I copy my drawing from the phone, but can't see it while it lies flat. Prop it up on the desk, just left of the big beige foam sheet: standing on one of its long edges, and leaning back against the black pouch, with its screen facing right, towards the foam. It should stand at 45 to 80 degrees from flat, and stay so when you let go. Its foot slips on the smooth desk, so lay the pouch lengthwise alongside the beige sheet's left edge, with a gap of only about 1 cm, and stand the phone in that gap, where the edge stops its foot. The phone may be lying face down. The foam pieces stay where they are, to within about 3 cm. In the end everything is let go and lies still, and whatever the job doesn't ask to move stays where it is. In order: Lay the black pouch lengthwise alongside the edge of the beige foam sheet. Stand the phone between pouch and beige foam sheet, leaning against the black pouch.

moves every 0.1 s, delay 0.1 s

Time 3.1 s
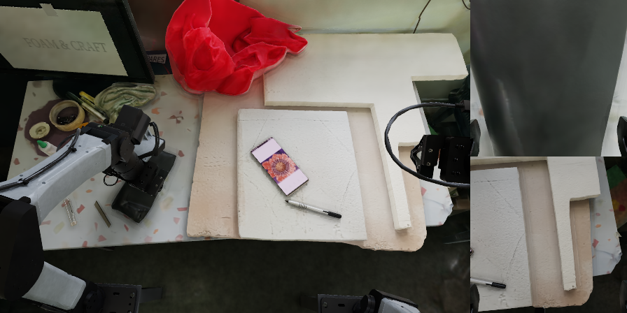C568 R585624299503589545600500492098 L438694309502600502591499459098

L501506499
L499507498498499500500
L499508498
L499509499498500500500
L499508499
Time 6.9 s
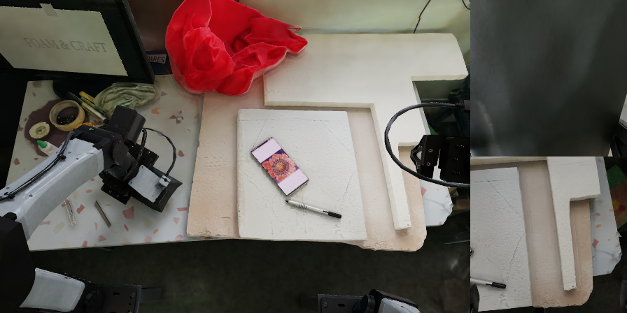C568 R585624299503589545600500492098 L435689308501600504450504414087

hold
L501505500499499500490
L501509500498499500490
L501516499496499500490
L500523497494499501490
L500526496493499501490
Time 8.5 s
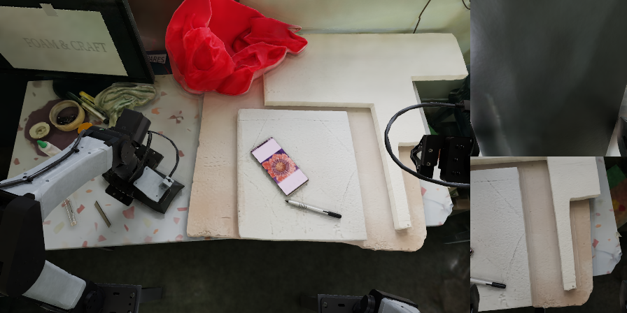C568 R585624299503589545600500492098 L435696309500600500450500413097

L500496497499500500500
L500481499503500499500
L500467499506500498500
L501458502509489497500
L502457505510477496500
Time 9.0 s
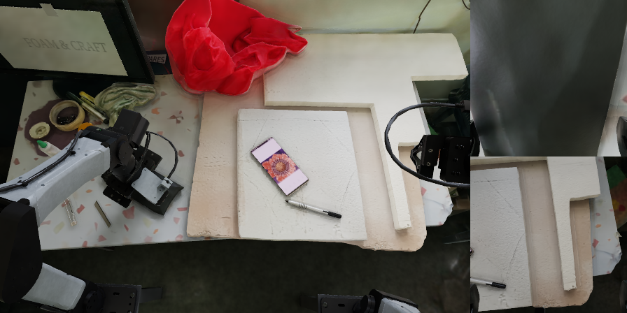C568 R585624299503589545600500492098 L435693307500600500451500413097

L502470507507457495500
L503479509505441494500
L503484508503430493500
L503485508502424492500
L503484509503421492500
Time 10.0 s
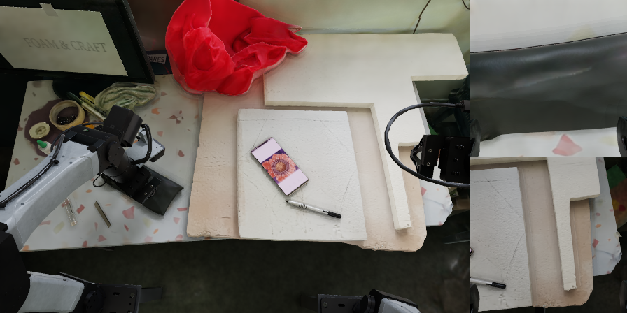C568 R585624299503589545600500492098 L436686306503600505586500448097

L503485510503418492500
L502486509503419492500
L502486509503419493500
L501486509502419493500
L501486509503430494500
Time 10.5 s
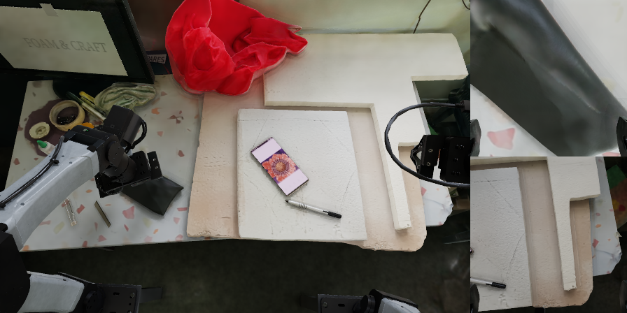C568 R585624299503589545600500492098 L437686307503600506590495543097

L502486510504442495500
L501486509504462497500
L501487508504478498500
L501486509505488499500
L501486509505494499500
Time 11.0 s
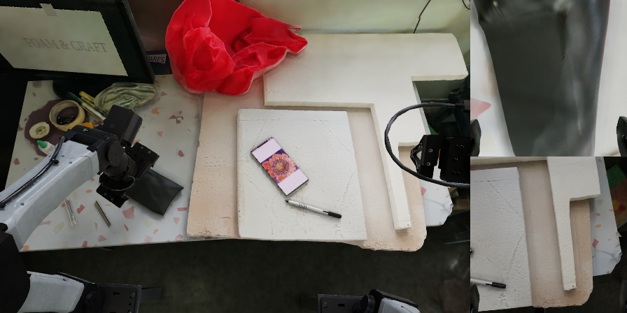C568 R585624299503589545600500492098 L437686307503600506553493584097

L501486509505496500500
L501487509505498500500
L500489507504499500500
L500493504
L500497501
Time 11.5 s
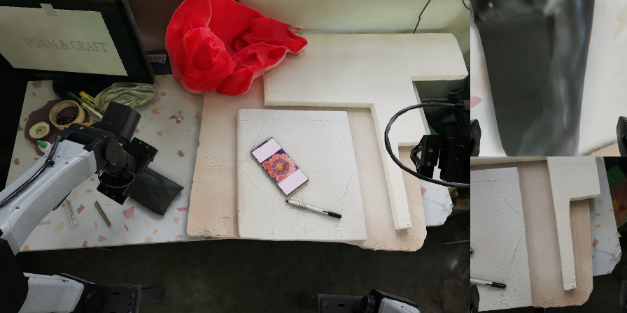C568 R585624299503589545600500492098 L438683309504599510549489586097

hold
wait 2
L499507500499501501500
L498515499498501502500
L498525497495501502500
L497536495492501503500
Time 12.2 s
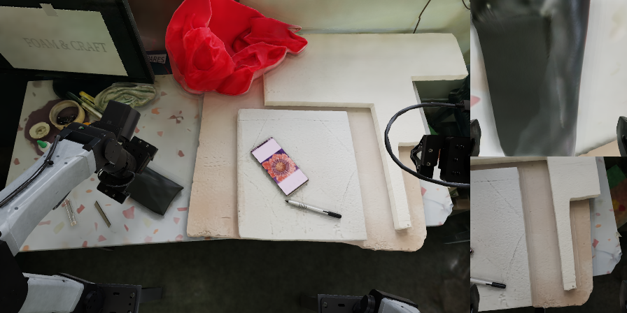C568 R585624299503589545600500492098 L438683310504599511549488586097

L495539489490501504500
L493536484490501504500
L493528485492501503500
L493524486493501503500
L494524487493501503500
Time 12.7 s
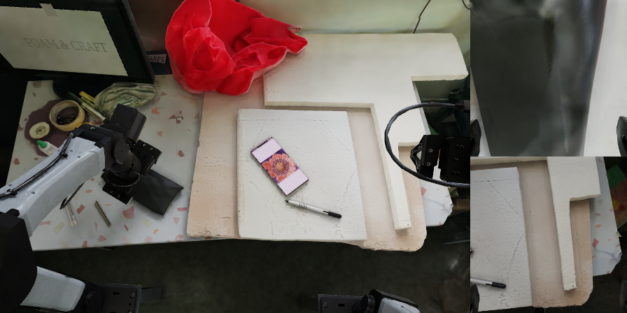C568 R585624299503589545600500492098 L438690310503600507549493587097

L494525488493501503500
L494526489493501503500
L494526488493501503500
L494523488493501503500
L494520487493501503500
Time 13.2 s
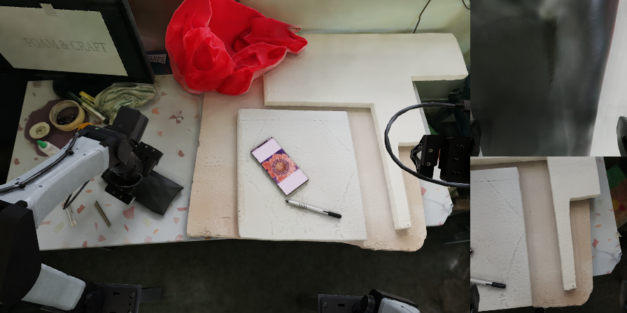C568 R585624299503589545600500492098 L438693311502600505549494587097

L494518488494501502477
L494516489495501502477
L494516489495501502488
L495516489495501502500
L495516489495501502500
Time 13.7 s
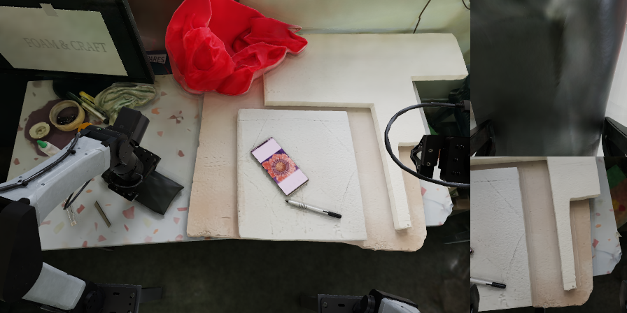C568 R585624299503589545600500492098 L438694310502600504550495587076

L495515489495501502500
L495514489495501502500
L495504489494501502500
L495494489494501502500
L499484491496510502500
L505476495499518501500
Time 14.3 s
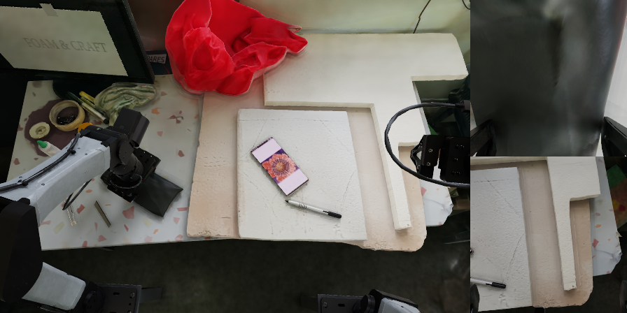C568 R585624299503589545600500492098 L438694308501600501551499586075

L515478502503534500500
L523481506506547498500
L528485506507556498500
L528487504507560499500
L528488505507559499500
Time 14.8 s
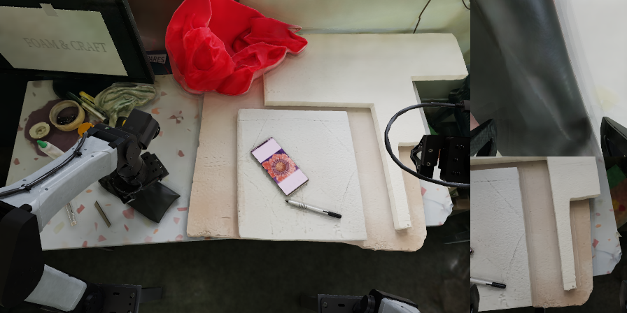C568 R585624299503589545600500492098 L443691304500600498584501555074

L528489506507558498500
L522492508507545498500
L516496508506532498500
L513496509505520498500
L512496509505512497500
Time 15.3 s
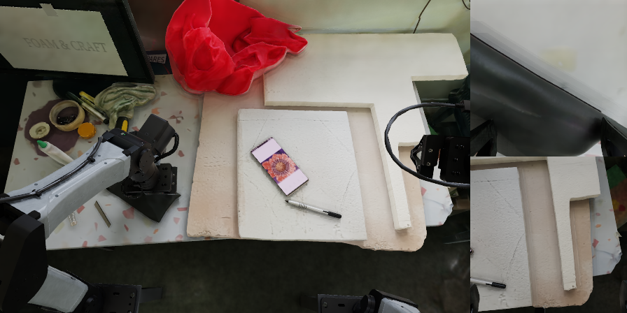C568 R585624299503589545600500492098 L448691302500600500600500503074

L511496508504508497500
L510496508504506497500
L510496507504505497500
L510496507504504497500
L509496506503503497500
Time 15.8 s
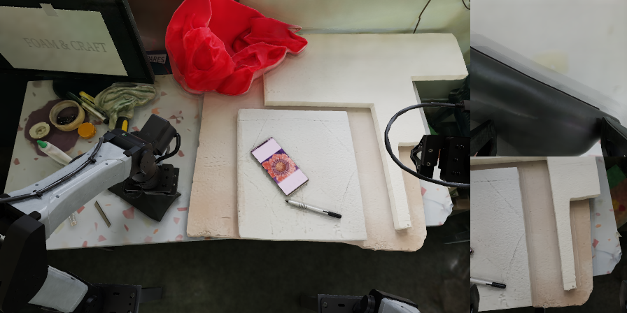C568 R585624299503589545600500492098 L449691303500600501600500496074

L507496504502502497500
L506496503
L505496503
L504496502
L504497501
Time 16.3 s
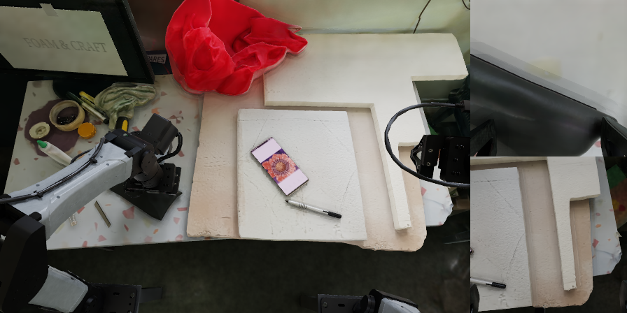C568 R585624299503589545600500492098 L450691304501600503600499493074

L502498500
L501498499
L499499497
L497500498
L496500498
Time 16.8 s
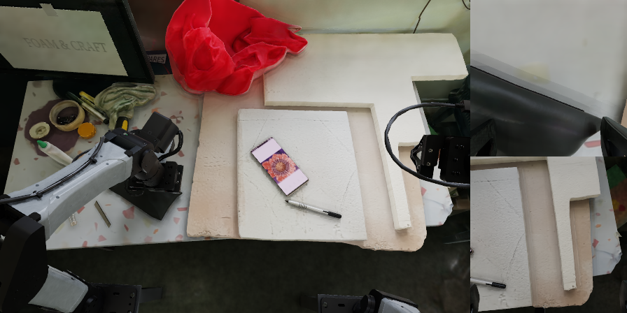C568 R585624299503589545600500492098 L452690305504600504600496493074

L496500498
L496500498
L496500498
L496500499
L497501499
L497501499
L496496499500499501515
L495490499500498501515
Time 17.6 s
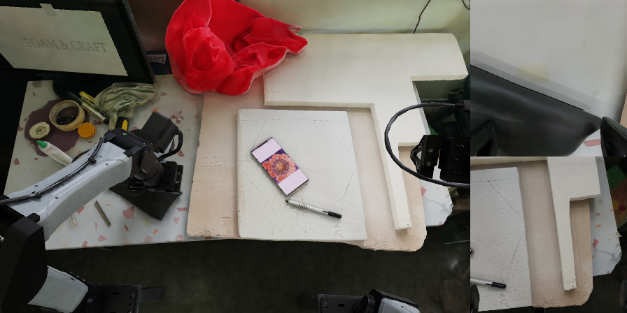C568 R585624299503589545600500492098 L452690305504600504600496493078

L489487501500485501517
L485486505500472500510
L478490508500455500505
L473494508500444501500
L471498506499437501500
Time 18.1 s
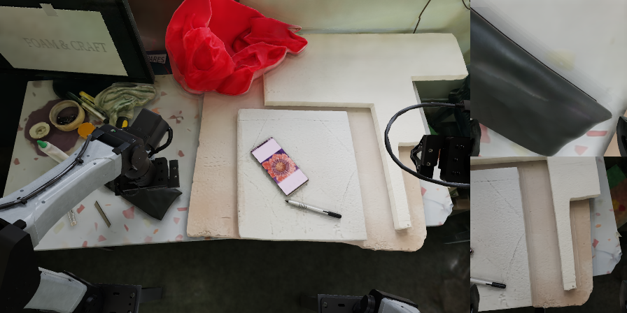C568 R585624299503589545600500492098 L447686304503600502598497520097

L470499505498434501500
L474503503498442501500
L479506502498452501500
L487509500499469501500
L492512498498482501500
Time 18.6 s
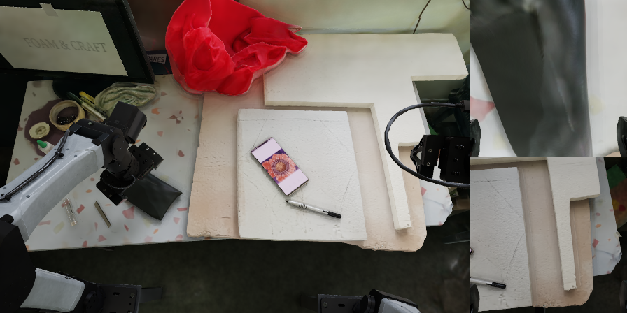C568 R585624299503589545600500492098 L438686307501600501562498578097

L494512496498491501500
L494511494497495502500
L494511494497496502500
L494510495497497502500
L494510495497498502500
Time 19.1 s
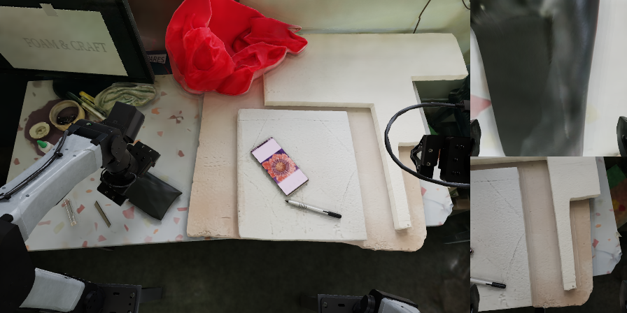C568 R585624299503589545600500492098 L438686308502600502554498584097

L494510495497498502500
L495509496498498502500
L496507497
L497505498
L498503499
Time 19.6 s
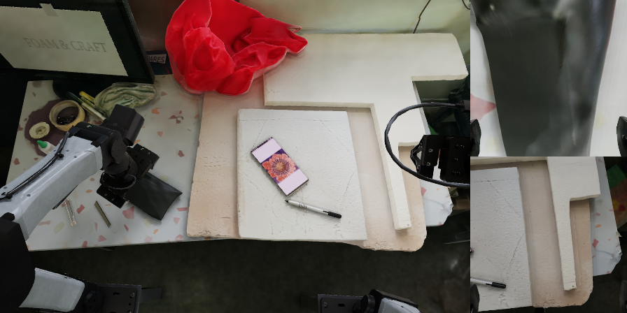C568 R585624299503589545600500492098 L436688306500600501552499585097

L499502500
hold
hold
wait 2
L500503500
L500505500500501499500
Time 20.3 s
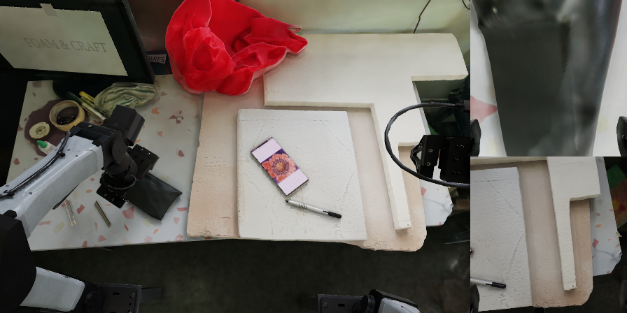C568 R585624299503589545600500492098 L436688306500600500552500585097

L500509499
L500512499500502499500
L501513498
L501513498
L501512498
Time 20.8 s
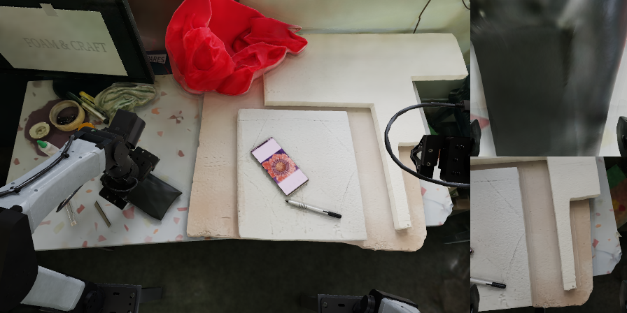C568 R585624299503589545600500492098 L436693307500600501552499586097

L501511498
L501509498
L501508499
L501506499
L501504499
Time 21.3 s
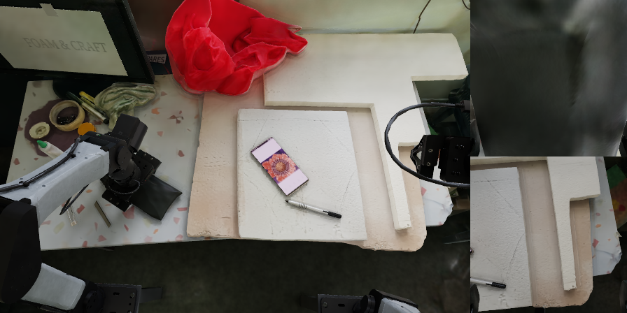C568 R585624299503589545600500492098 L436697306500600501552499586097

L501503499
L501503499
L501503498
L501502498
L501503498
L501502499
L501503498
L501503498
L501503498
L501503498
L501503498
L501503498
L501502498
L501502498500502499476
L501503498500502499476
L502503499500502499485
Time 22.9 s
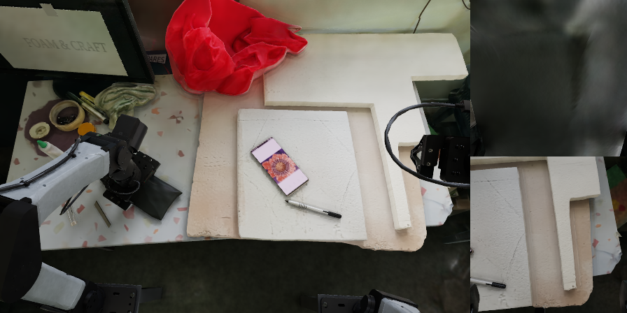C568 R585624299503589545600500492098 L436697306500600501552499585089

L502503499500502499487
L502503499500502499488
L502502499500502499488
L502493499
L502483499
L506473500501510499490
L511464504502518498490
L522466513507534497490
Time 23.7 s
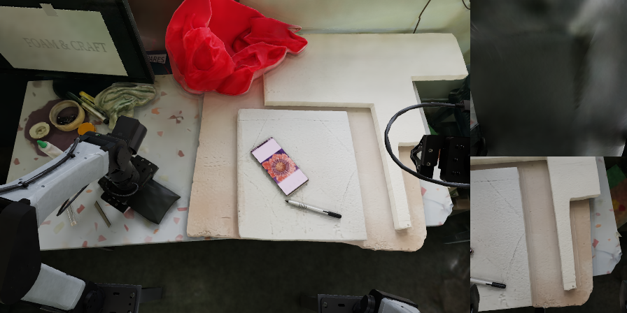C568 R585624299503589545600500492098 L435696303498600495554505584087

L531471517510547495490
L535478513509557496490
L535481511508560497490
L534483511508560497490
L533485510507559497490
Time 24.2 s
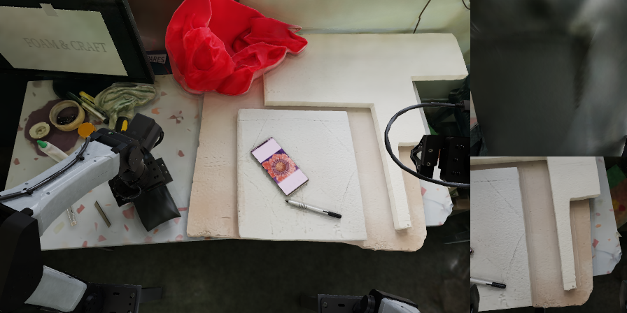C568 R585624299503589545600500492098 L443692303499600498591501542087

L526489511506545497490
L521493512506533497490
L515493511505520497490
L512492509504512498490
L511491508503508498490
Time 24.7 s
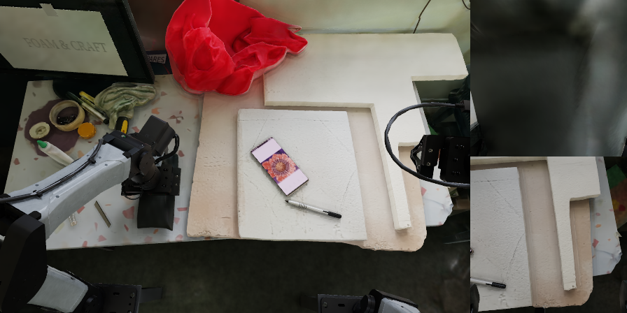C568 R585624299503589545600500492098 L449692303501600501600499500087

L511491508503506498490
L510490508504505498490
L511489509504504497490
L509490508504503498490
L506492506503502498490
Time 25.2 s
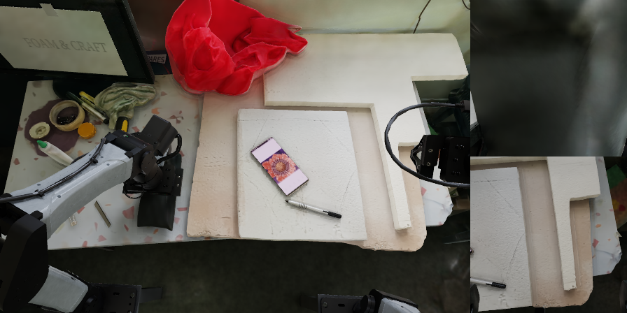C568 R585624299503589545600500492098 L450692304502600502600498495087

L503495502
L501497501
L501497501
L501497501
L501497501
L501497501
L501497501
L501498501
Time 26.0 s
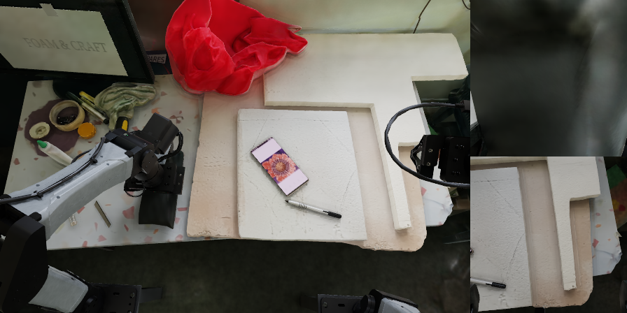C568 R585624299503589545600500492098 L451690304502600503600498493087

hold
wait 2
R490507506498496500500 L503502500
R479514512496493500500 L506505500499500500490
R460528523492486500500 L510510499498500501490
R448541529488483500500 L512516499496499502490
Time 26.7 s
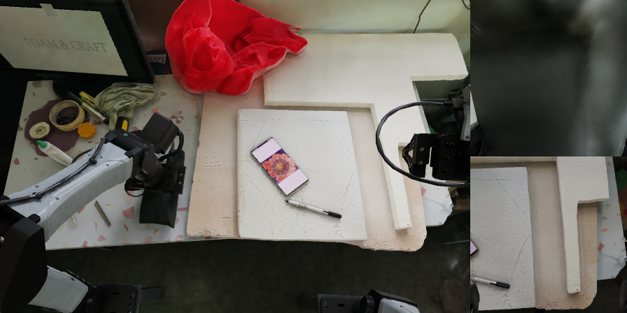C568 R580626302500590545600500499098 L452690305503600505600497492087

R441548530486482499500 L510521498495498502490
R440549527486483497500 L507524496494498503490
R439548522487483496494 L503521495495498503490
R438548519488483495494 L502519496495498503490
R437548515489483494500 L500517496496498502490
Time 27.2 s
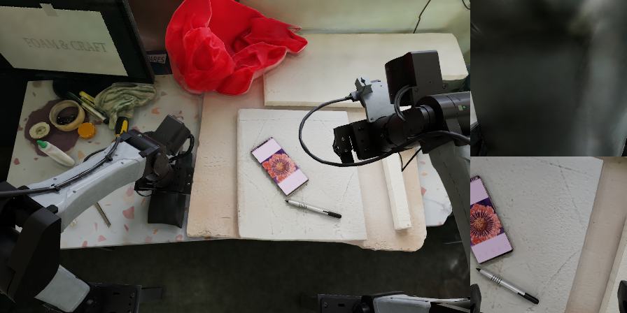C568 R554644314491596526596501529094 L456694305502600503600498492087

R436546514490482494500 L499516496495498502490
R435543512492482494500 L498514495496499502490
R434541512494482494500 L498513494495499503490
R446533509496485494500 L498512495496499502490
R457526507497488495500 L498512495496499502490
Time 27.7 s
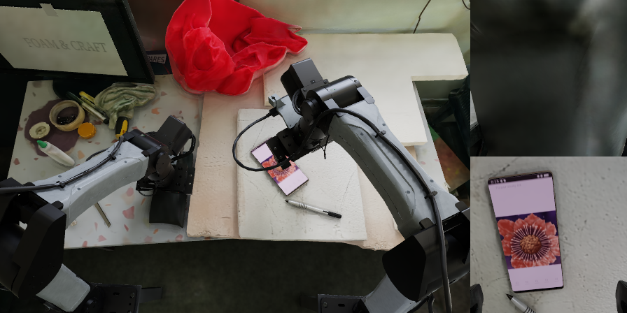C568 R527665318494600507585502553093 L456695306502600503600498492087

R477512507500493497500 L498512494496499502514
R489502506502496499500 L498509495497499502510
R496498505 L499506496498499501506
R497497505 L499505497
R497497505 L499504497
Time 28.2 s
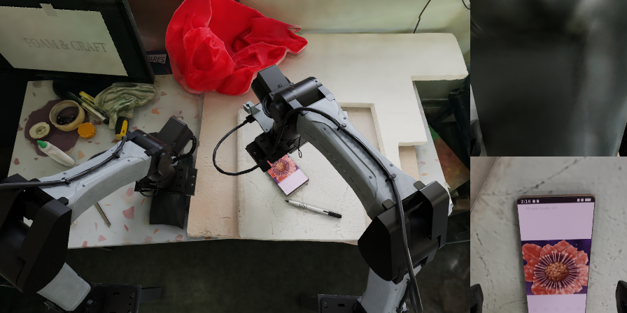C568 R519670319496600504581501559093 L456697305501600501600499493096

R497497505 L499503497
R497498503 L500502497
R498500502 L500502497
R498501501 L500502497
R499502501 L500502497
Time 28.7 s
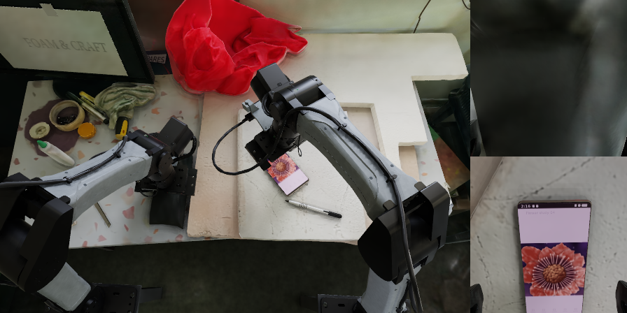C568 R519669320496600506580500560093 L456697305501600500600500494096

R499502500 L500502498
L500502497
L500502497
L499502498
L500502498
L500502498
R502507499498501499500 L500497498
R504513499497501498500 L500492498500500500500
R506524499496501497500 L501478498503500498500
R509532498494501497500 L503463499506500496500
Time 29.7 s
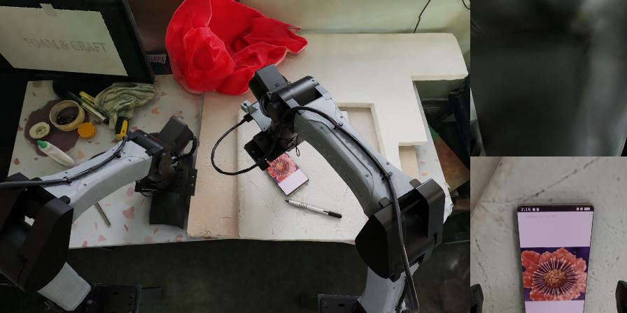C568 R518671321496600505580500560093 L456697305500600500600500494096

R511535494493501496500 L503456501508500495500
R511535493492501495500 L502455507510499495500
R510527493493501496495 L501467509508499497500
R509522495495501497495 L501476511507499498500
R509518495496501498500 L502479512507499498500
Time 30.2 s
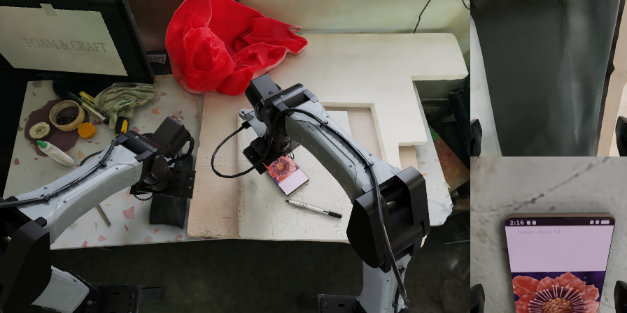C568 R518681321499600501579500561090 L456689302503600502600497492096

R509515494496501498500 L501479512506499498500
R509513494496501498500 L501479512506499498500
R509511494496501498500 L501479513507499498500
R509509494496501498469 L500483511506499498500
R509509494496501498469 L498490507504499499500
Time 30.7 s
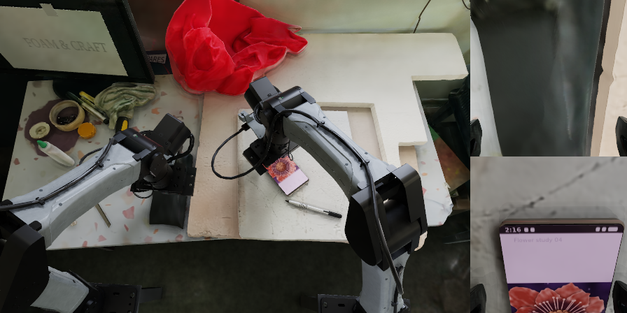C568 R518683321500600500579500561081 L458686303505600505600496492096

R509508494496501498485 L498496503
R509508494496501498500 L498499501
R508508494497501498500 L498499501
R508508495497502498500 L498499502
R508507495497502498500 L498499502
